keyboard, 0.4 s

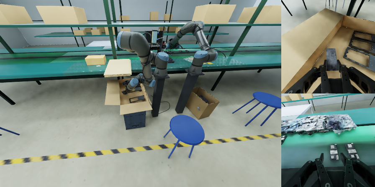R 542 460 1943, -10 69 72, 99 5 9, 62. L -186 721 904, -42 78 45, 73 -1 69, 39. Camera 1254, 0 63 78, 100 0 0

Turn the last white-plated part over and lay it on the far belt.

R> a74 r61 s55 i5 e2 j18 L> x39
